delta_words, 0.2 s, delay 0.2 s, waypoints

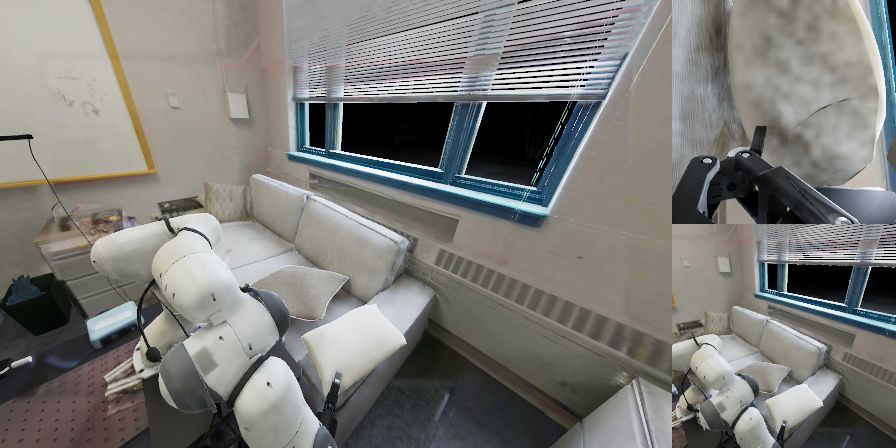R 39 831 430, 27 3 96, 12 -99 0, 87. Camera 996, 2 44 90, 100 -4 0

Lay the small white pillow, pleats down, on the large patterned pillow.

R right 1 down 1 away 2 tipaway 0 open 1
